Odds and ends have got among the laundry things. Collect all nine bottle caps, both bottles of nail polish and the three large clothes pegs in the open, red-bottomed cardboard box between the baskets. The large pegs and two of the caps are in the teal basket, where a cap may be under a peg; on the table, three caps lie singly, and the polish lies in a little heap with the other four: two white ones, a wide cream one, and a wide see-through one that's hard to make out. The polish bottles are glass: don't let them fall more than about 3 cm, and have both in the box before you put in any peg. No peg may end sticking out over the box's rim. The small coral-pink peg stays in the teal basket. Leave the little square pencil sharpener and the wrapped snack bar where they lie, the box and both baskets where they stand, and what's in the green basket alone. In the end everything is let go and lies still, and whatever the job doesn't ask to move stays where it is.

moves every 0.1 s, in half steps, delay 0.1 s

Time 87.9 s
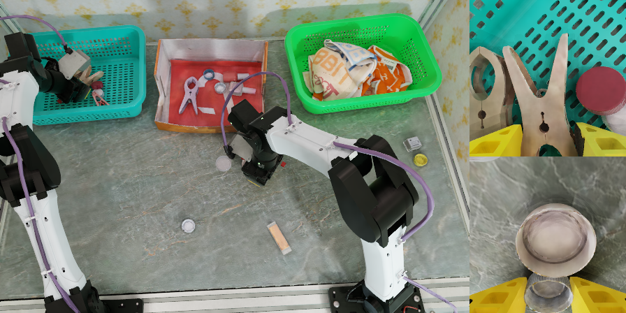C567 R517716330500600500552500586030 L391711395520584550579516441037

R504514498498500496494 L496494502500498500488
R504514498498500496494 L498494502
R504514498498500496504 L500492502
R504514498 L498492504
R504514498 L498492504
R504514498 L498492504
R504514498 L498492506
R504514498 L498492504
R504514498 L498492504
R504514498 L496492504
R504514498 L498492504
R504514498 L498492504
R504514498 L498492504
R504514498 L498492504
R504514498 L498492504
R504514498 L498492504
R504514498 L498492504
R504514498 L498492504
R504514498 L498492504
R504514498 L498492504
R504514498 L496492504
R504514498 L498492504
R504514498 L498492504
R504514498 L498492504
R504514498 L498492504
R504496498 L498474506506498502505
R504480498 L496454508510498505500
R504462498 L496420508514498505500
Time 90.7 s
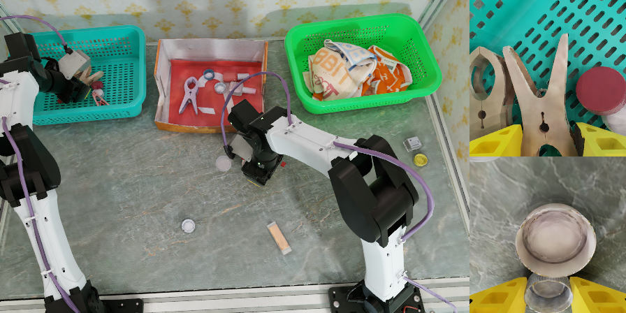C567 R517716330500600500552500585030 L391711395520584550579516441037

R504444498 L493386510520498507500
R502450498 L493380512522498507500
R504460496 L493374514524498507500
R506468494 L495376518524500507500
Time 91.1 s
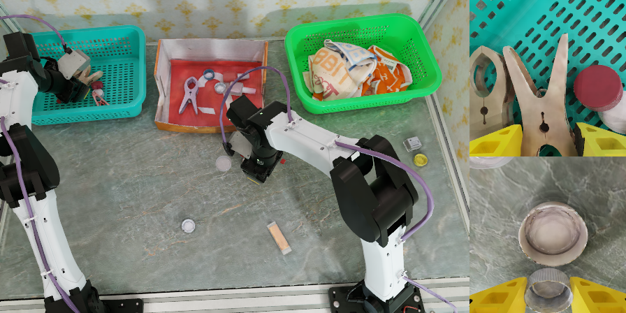C567 R517713330500600499552500585030 L391710394520584550579517441037

R504470496 L495386518522500507500
R502470500 L495392516522500507500
R502470500 L495388518522498507500
R500470502 L495384520524500507500
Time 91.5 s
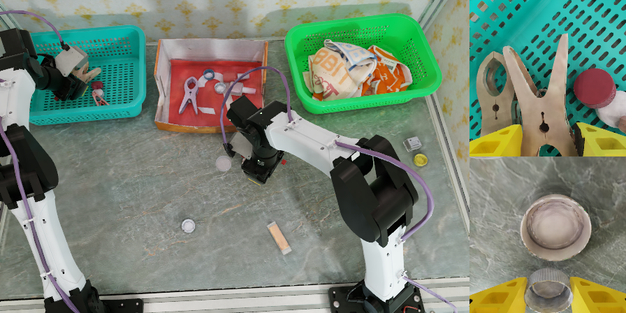C567 R518713329501600498552501585030 L391707394519584551579518442037

R500470502 L495386520524500507500
R500470502 L493386520524500507500
R500470502 L493386522524500507500
R500470502 L495386522524500507500
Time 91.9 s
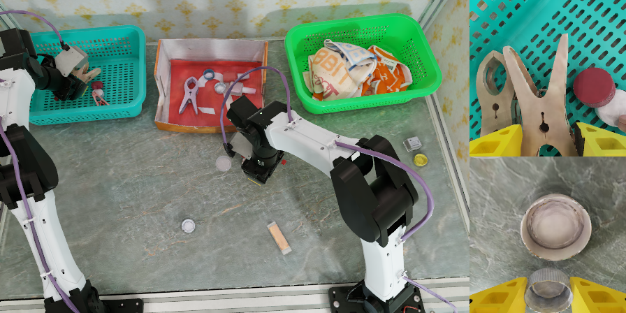C567 R518713329501600498552501585030 L391707394519584551579518442037

R500470502 L495386522526500507500
R500474502 L495390520524500507500
R502478500 L493392520524500507500
R502482500 L495394520524500507500
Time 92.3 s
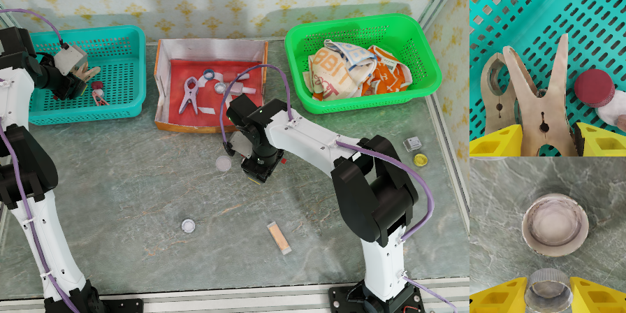C567 R518712329502600497552501585030 L391705394519584552579518442037

R500482502 L495396520524500507500
R500482502 L495396520524500507500
R498482502 L495396520524500507500
R498482504 L495398520524500507500
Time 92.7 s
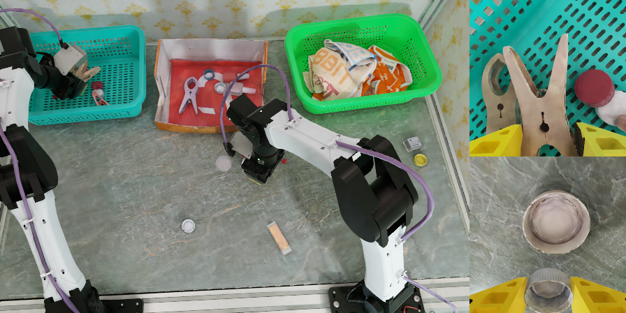C567 R518712329502600497552501585030 L391705394519583552579518442037

R498482504 L493398520522500507500
R498482504 L495406518522500505500
R498482504 L495418518520500505500
R498482504 L495424516518500505500
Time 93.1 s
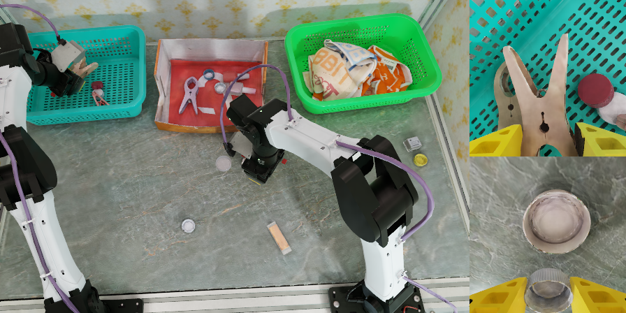C567 R518712329502600497552501585030 L391702395518582554579520442037

R498482504 L497424516518500505500
R498484504 L497424514518500505500
R498484504 L497424514518500505500
R498486502 L495426514518500505500
R498490502 L495428514516500505500
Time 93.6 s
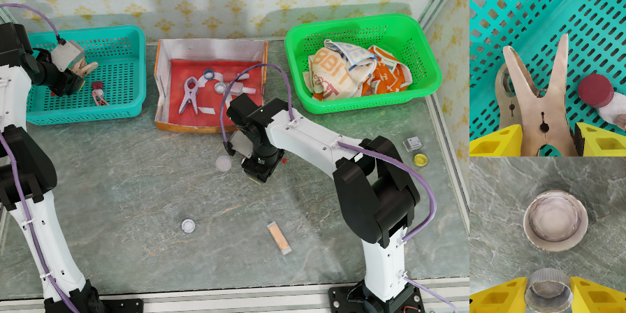C567 R518711329502600498552501585030 L391701395518582554579521442037

R498492502 L497432514516500505500
R498492502 L497432514516500505500
R498492502 L497432514516500505500
R498492502 L495432514516500505500
R498472502 L495414510518500505500
R498452500 L494402506518500505500
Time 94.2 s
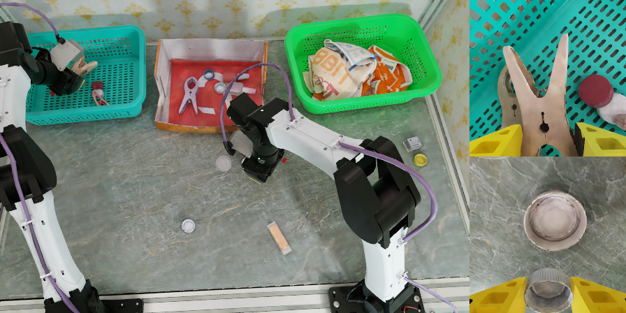C567 R518710329501600498552501585030 L391701395518582554579521442037

R498428502504498506500 L494396502518500505500
R500416500506498508500 L496396498518500505500
R502414498507496510500 L494402496516502503500
R489432521509496513500 L494406494516502503500
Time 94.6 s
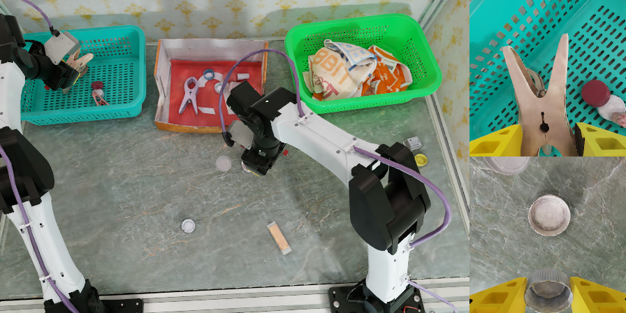C567 R516698331498600503552499585030 L391691395516579558579525444037

R476452545509496515500 L492414492516502503500
R464468564509496517500 L493412490518502503500
R471494549503494512500 L496424492516504503500
R467524550501492510500 L498426494516504503500
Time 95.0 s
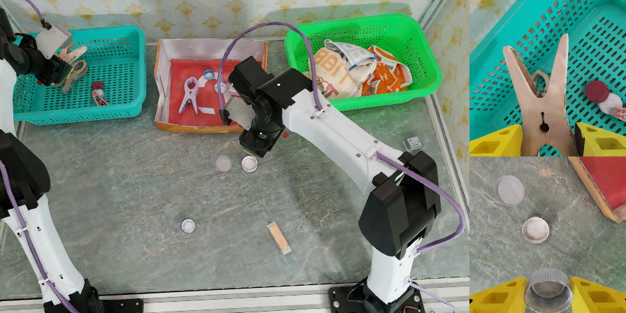C567 R513684338488598514553494584030 L389684394515578561579528445037

R461544556501490512500 L498430496514504503500
R448542577507490516500 L498430492514504501500
R452536571507492516500 L498432492514504501500
R445534581513492521500 L498426492514506501500
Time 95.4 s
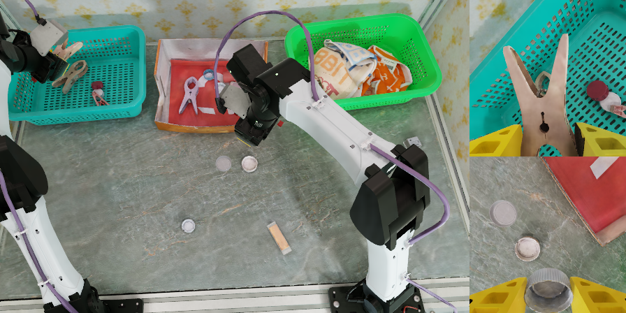C567 R509684345483597516552495585030 L389679393514576563578531446037

R441536585517490523500 L501424490512506501500
R435540597521488525500 L505426490510506499500
R441540585517490521500 L504430494512506499500
R439542589519488523500 L506432492510506499500
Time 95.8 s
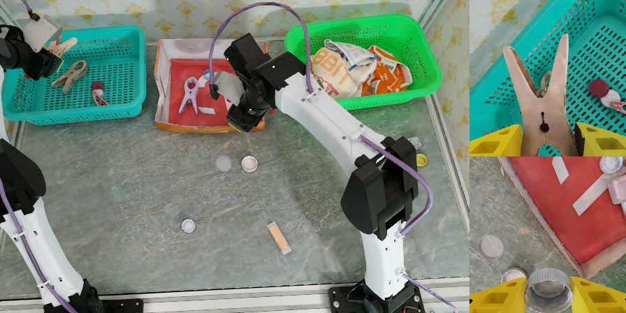C567 R503684354475594523551493585030 L388674392513575564578532446037

R437542593521488523500 L509438490508508498500
R432544602525486525500 L511430491510508499500
R443544589521488523500 L510442495510508499500
R441546589521488523500 L517456491506508496500
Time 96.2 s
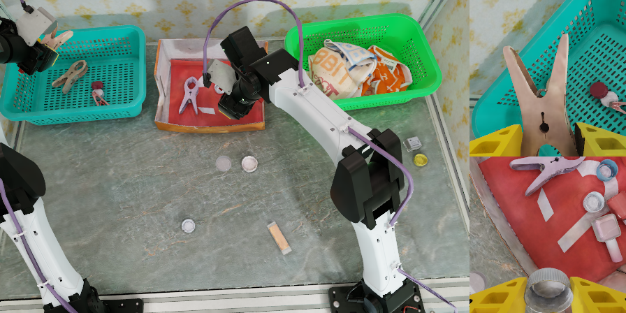C567 R497686365466589530550490586030 L388668391513574566577534446037

R439546593523488523500 L525454489506510498500
R430548602527486525500 L533444490508512498500
R443548585523488521500 L531444492508512498500
R445556583523488519500 L536438492510514499500
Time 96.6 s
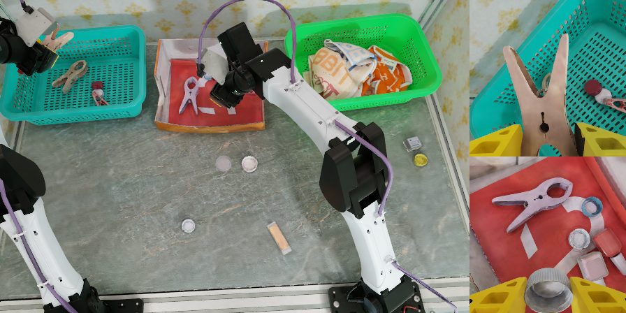C567 R490689376457583537549487586030 L389667389514576564577532445037

R443558587523488519500 L548440493512516499500
R437560597527488522500 L559450491508518498500
R452560577521488517500 L554454493508516496500
R462578564517488515500 L562452493510518497500
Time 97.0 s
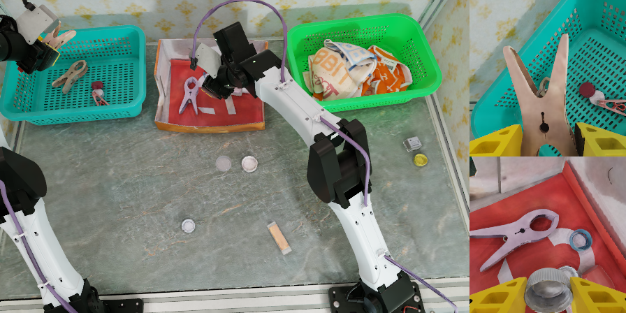C567 R483694386451576542548483586030 L393664388516575564575533442037

R465588558517488515500 L567454492510520497500
R467582552517490515500 L563454489510518499500
R474586539512492509500 L570454494512522499500
R483582525508492504500 L576458494512524499500
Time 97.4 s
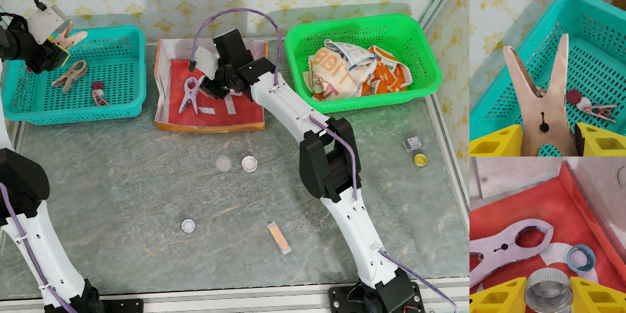C567 R481701391447573544547482586030 L399663387520576562572532438037

R485564521508492504500 L582464497510526499500
R487552519508492504500 L586464499512526499500
R487544517508492506514 L588466499510526497500
R487542517508494506513 L588468495510526497500
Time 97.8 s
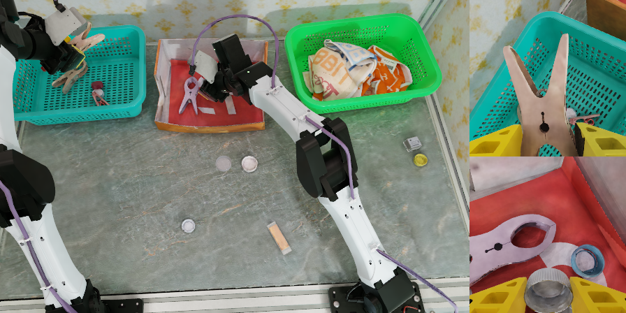C567 R480706392447572544546481587030 L409662386525576560566531432037

R487522517510494509509 L586468497510526497500
R487504517512494509500 L584472495508528496500
R495478512512494509500 L578472496508526496500
R502452506514496509500 L572474494508524496500
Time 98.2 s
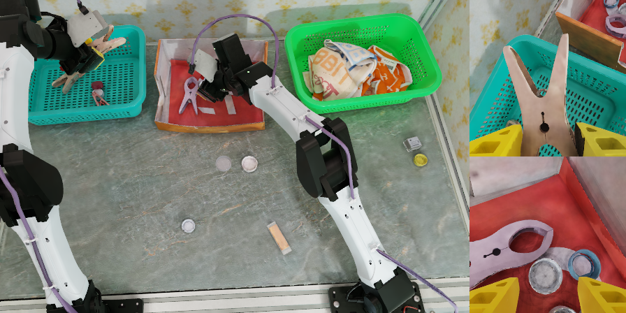C567 R479705393446571545546480586042 L422663386532577556558531424037

R506430502514496509500 L564476494506522494500
R508398504516496509500 L562480493506520494500
R512380505516498509500 L560482493504520494500
R518386497512498505500 L562486493504520494500
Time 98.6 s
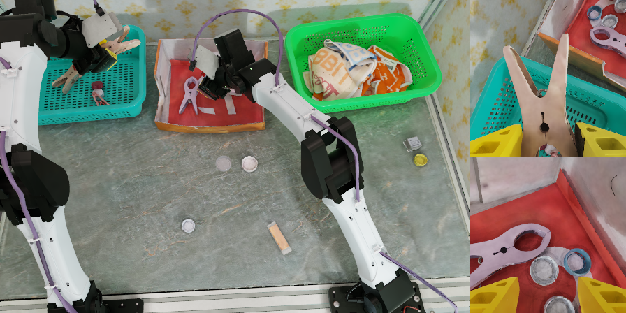C567 R481698391445570546547479586042 L429663385536577553552531420037

R514422501508498502500 L550486493502516494500
R518426499504500500500 L554490493502518494500
R524426495502500498500 L562494493500520494500
R526434495 L558494495502520494500
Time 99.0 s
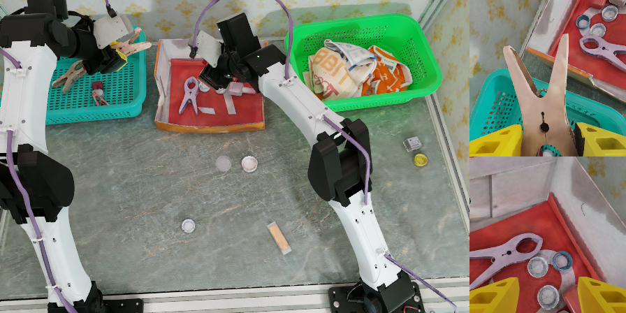C567 R483685390445569547547479586042 L435663385539577551547531418037

R545436488500504496500 L562498497500520494500
R563440483500506494500 L560506499500520494500
R577444478498508492500 L562510499498520494500
R561466487498508492500 L550518501498518494500
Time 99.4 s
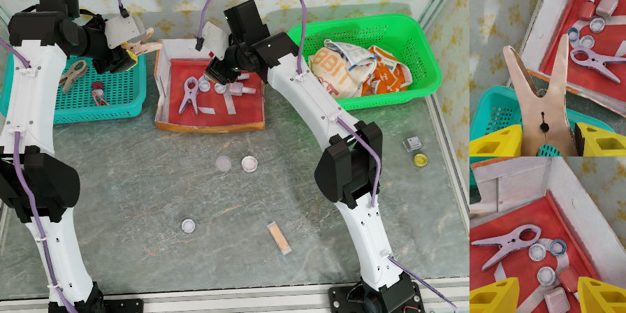C567 R489676386448572546549481585042 L442662384542576549542532415037

R565486488496508492500 L562524501496520494500
R569508484493508490500 L572530500498522494500
R583516477489510485500 L588534501498526494500
R569504488495510490500 L578532500498524494500
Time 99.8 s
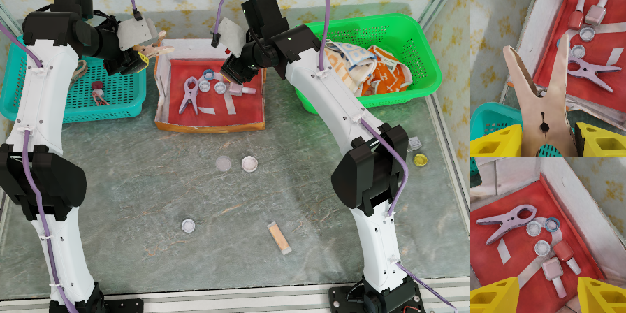C567 R499671382453576544552483584042 L449663383545577546536532412037

R571498488497510490500 L582538502498526492500
R573502482495510490500 L584542507500526492500
R585512477491512487500 L596542507502528492500
R571512484493510490500 L586532509504524492500
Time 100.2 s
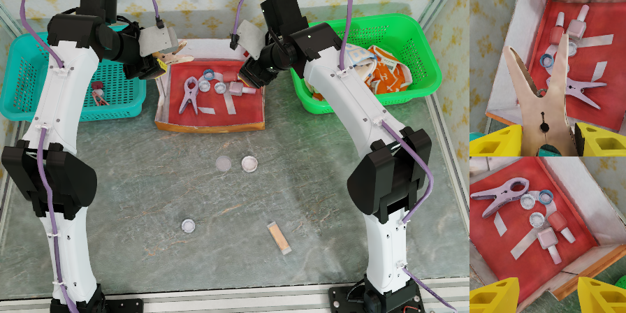C567 R511670378460581543556485581042 L460667382549577540527530408037

R571512484493510490500 L588534511508526492500
R573518482491512487500 L587534513511526491500
R584522475487514487500 L593542513511528491500
R571518482491510489500 L582544510507524490500
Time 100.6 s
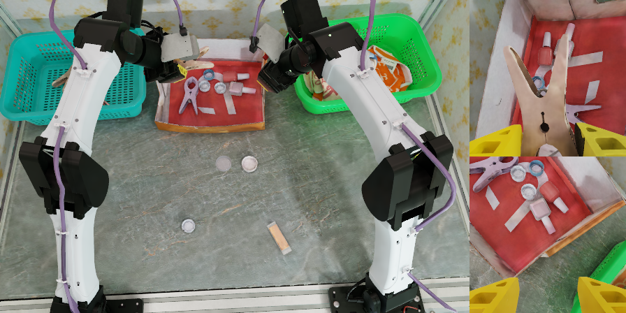C567 R522670374466585540561488578042 L471670381554576536517532407037

R573518480491512489500 L584554509502524492500
R575522478489512489500 L586556509502524492500
R586526473487514489500 L592558511505524490500
R569522480489512489500 L580540510507522490500
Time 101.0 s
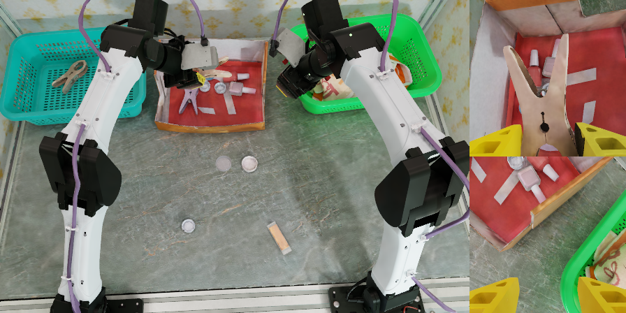C567 R533671370473589536567490574042 L482678381557576530509531405037

R571524478489514489506 L572542510507520490500
R573526476489514489506 L559548513507518490500
R586530469485518489500 L557566513504518492500
R573526478488514491500 L549560511502516492500
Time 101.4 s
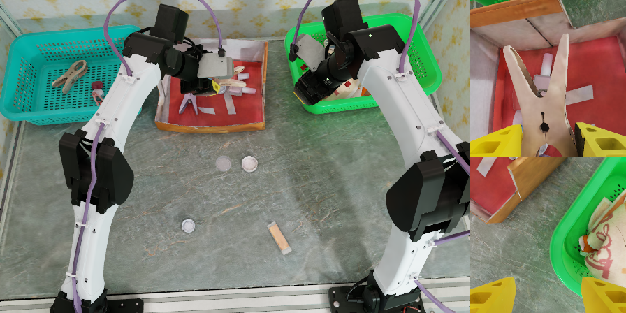C567 R545672365480592532572492569048 L490685381559576526502531405037

R571526478488516491500 L540570506498514494500
R574530474488516493500 L532570506498512494500
R584534469484518493500 L526574507496510494500
R569528476488516493500 L522570503496510494500
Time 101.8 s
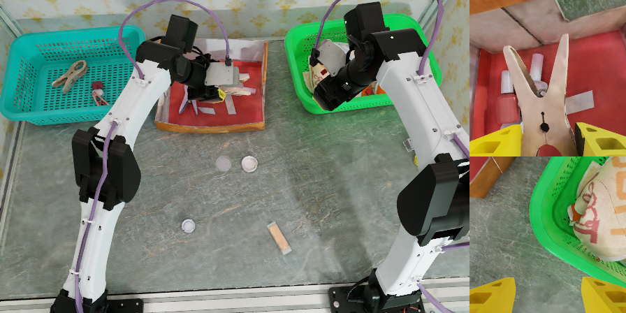C567 R556674362485595529578493562048 L493694381559577523499529404037

R569528476488516493500 L520568499492510496500
R570530472486518493500 L520560497492508496500
R584534467484522493500 L520554497492508496500
R570530472486518495500 L520538497494508496500
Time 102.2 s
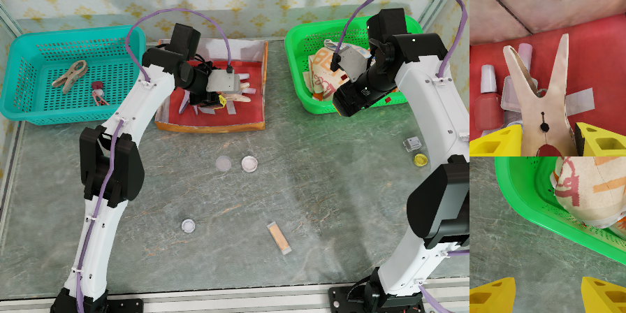C567 R567676358490597524583494555048 L493703381558579520498526403037

R570532470486520495500 L520522497498508494500
R570532470486520495500 L518514495498506494500
R582536464484524495500 L518514493496506494500
R570532470486520495500 L519514491496506494500
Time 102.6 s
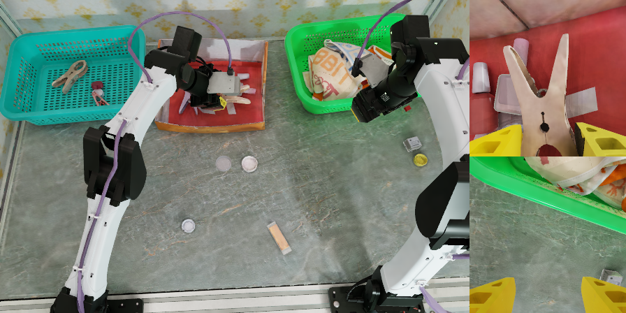C567 R579679354494598519589496546048 L493705382558579519497526403037

R568532468486522497500 L518514493496506494514
R570534466484522497500 L519514491496506494513
R580538462482526497500 L518514493496506494508
R568536468484522497500 L519514491496506494500
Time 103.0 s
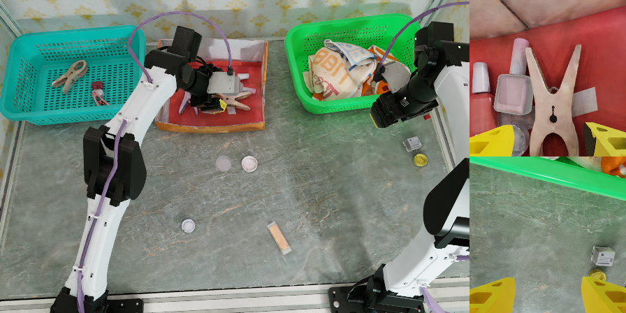C567 R590681350497599515593497535048 L493705382558579519497526403050

R566542466484522499500 L518498493500506492500
R566548464482524501500 L518484495505506490500
R572552462482524501500 L520472497507506490500
R570552464482524501500 L522430501517506485500
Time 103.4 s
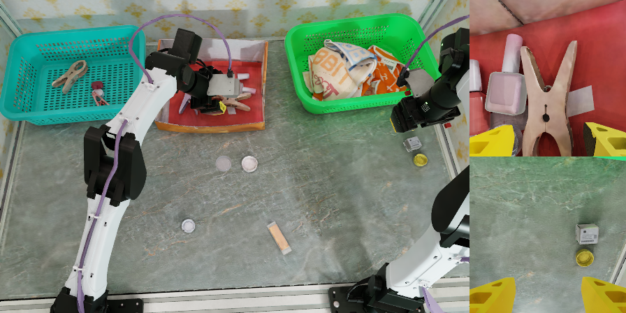C567 R601682346500599512597497524048 L493708381557580518497524403050

R562558465480522503500 L524388509527504479500
R552558471480518503500 L524368509531504478500
R543562474480516505500 L525352515531502476500
R537562478480512505500 L525356513527502475500
